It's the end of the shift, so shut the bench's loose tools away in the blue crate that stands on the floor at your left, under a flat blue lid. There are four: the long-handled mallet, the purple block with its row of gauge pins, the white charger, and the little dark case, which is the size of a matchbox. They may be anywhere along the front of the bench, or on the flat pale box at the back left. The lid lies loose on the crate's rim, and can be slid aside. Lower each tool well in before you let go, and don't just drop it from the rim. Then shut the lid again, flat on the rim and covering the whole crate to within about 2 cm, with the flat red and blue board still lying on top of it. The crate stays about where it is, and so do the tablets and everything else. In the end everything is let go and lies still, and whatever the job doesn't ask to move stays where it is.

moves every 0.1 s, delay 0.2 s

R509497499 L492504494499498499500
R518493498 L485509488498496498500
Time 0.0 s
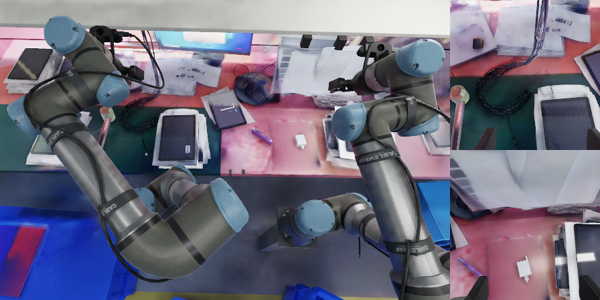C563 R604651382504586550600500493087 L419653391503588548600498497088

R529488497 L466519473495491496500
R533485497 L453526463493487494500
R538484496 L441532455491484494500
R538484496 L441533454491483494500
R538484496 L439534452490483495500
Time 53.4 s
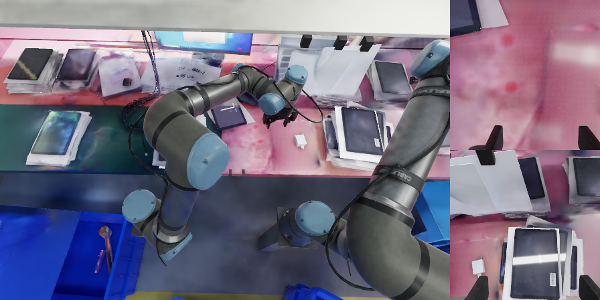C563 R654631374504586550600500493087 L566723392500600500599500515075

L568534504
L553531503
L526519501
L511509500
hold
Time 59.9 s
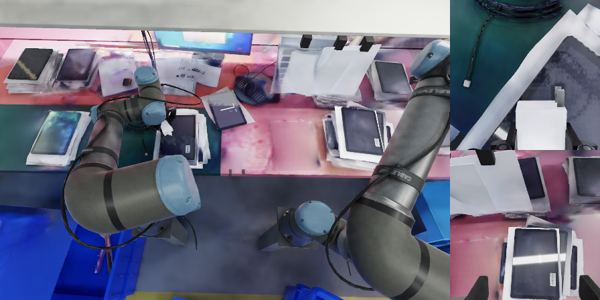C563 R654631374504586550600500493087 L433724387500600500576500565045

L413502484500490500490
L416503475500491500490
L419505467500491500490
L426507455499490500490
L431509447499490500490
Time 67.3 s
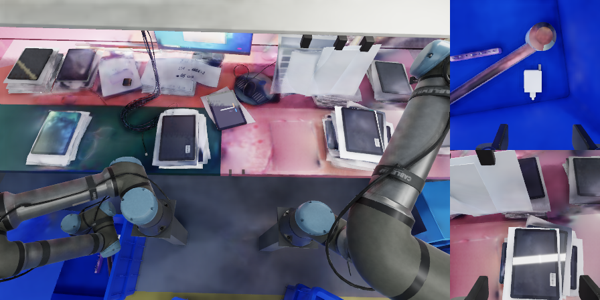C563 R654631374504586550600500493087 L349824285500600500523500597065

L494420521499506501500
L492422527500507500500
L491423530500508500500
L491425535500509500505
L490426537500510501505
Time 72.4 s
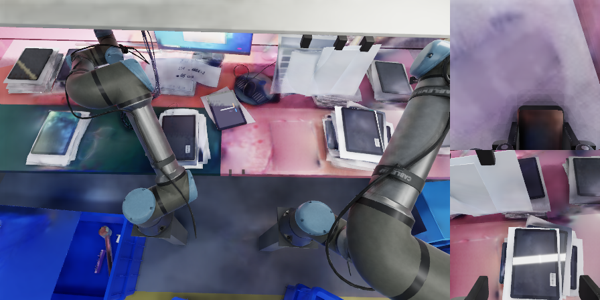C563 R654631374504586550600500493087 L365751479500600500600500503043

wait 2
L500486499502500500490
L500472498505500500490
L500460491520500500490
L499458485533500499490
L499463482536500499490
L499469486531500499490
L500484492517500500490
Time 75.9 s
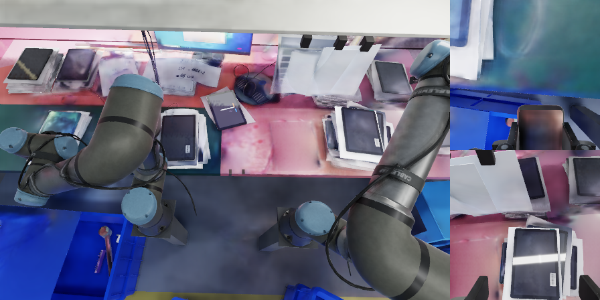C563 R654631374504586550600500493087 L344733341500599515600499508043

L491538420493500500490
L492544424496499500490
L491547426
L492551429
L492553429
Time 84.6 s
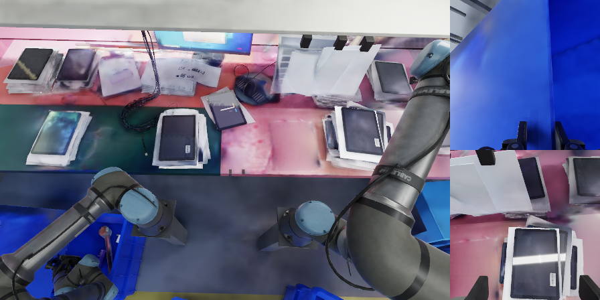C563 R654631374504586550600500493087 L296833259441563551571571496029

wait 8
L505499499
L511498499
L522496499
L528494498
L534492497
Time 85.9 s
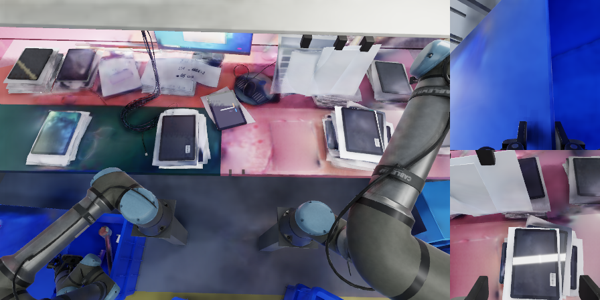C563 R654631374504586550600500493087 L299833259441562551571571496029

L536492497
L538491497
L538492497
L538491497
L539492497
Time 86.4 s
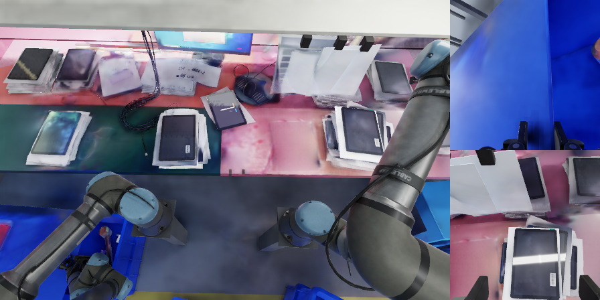C563 R654631374504586550600500493087 L315830258441562551571571496027

L539492497
L539494497
L539495497
L539496497
L539498496
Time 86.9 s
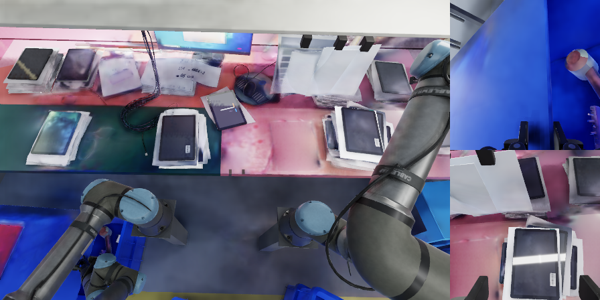C563 R654631374504586550600500493087 L333827257441562551571571496026

L540499496
L540499497
L540499497
L538500497
L537501497
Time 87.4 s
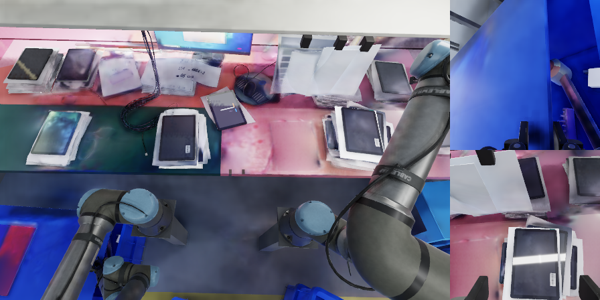C563 R654631374504586550600500493087 L351827256441562551571571496026

L527505498
L517510498
L507508499
L503504498
hold
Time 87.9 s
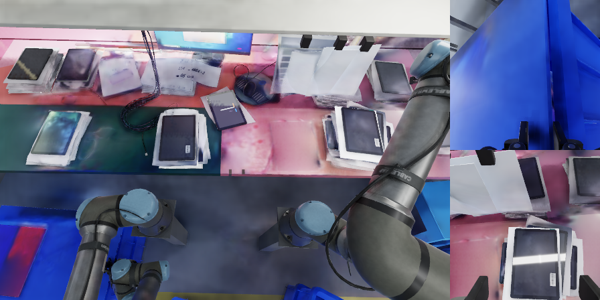C563 R654631374504586550600500493087 L364829255440562551571571496026

hold
hold
L500500499500500500540
L500500499500500500540
L500500499500500500540
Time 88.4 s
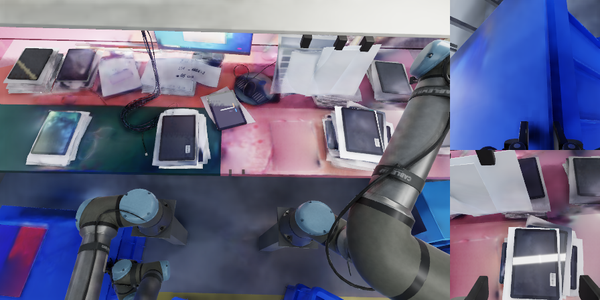C563 R654631374504586550600500493087 L364829255440562551571571496026

L500500499500500500530
L500500499500500500518
L500500500500500500505
hold
hold
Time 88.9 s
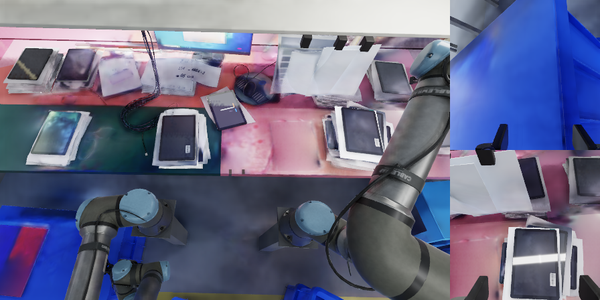C563 R654631374504586550600500493087 L364829255441562551571571496066

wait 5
L511493500
L522487499
L526468494
L521453489
L511438484
L505433481
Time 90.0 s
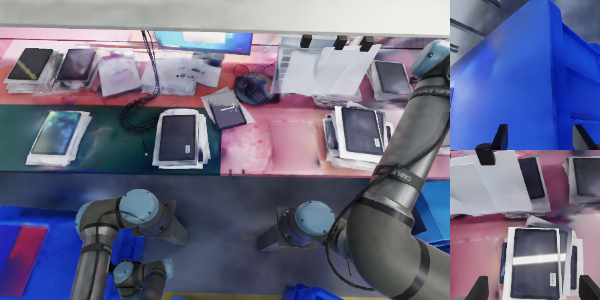C563 R654631374504586550600500493087 L371822254440562551571571496066

L501445484
L500459488
L500481495
L500491497
L500500500
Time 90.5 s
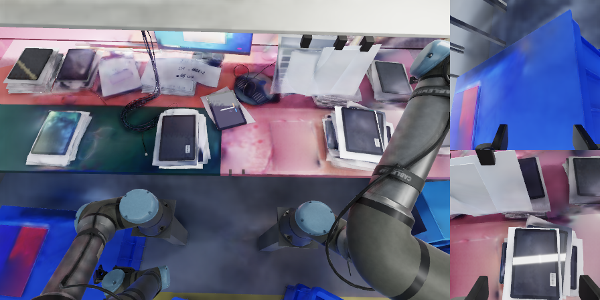C563 R654631374504586550600500493087 L373798247441562551571571496066

hold
hold
hold
hold
hold
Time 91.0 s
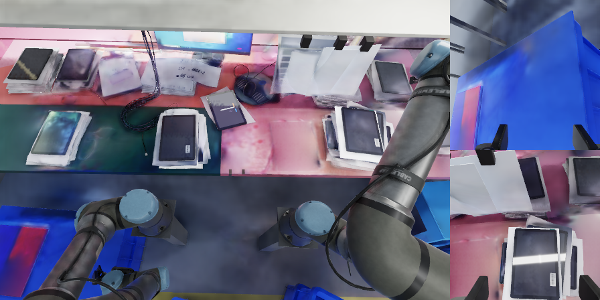C563 R654631374504586550600500493087 L373797247441562551571571496066

hold
hold
hold
hold
hold
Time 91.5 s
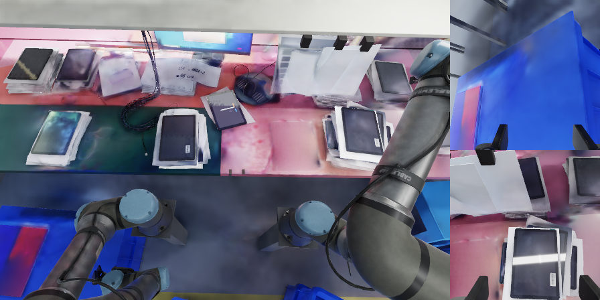C563 R654631374504586550600500493087 L373797247441562551571571496066

hold
hold
hold
hold
hold
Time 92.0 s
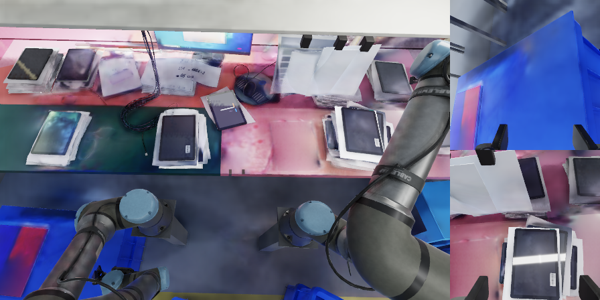C563 R654631374504586550600500493087 L373797247441562551571571496066

done
